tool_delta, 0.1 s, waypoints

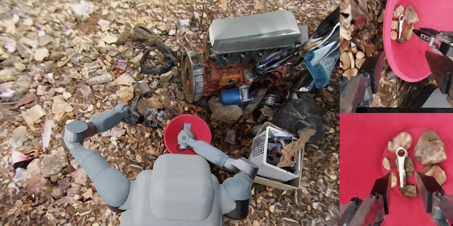R 118 1483 385, 4 97 26, 98 1 -19, 32. L -57 1386 427, 71 69 -13, 67 -72 -16, 52. Camera 1577, 1 93 36, 100 -1 0

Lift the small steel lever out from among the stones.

R499500500500500500499 L500498499501501501499
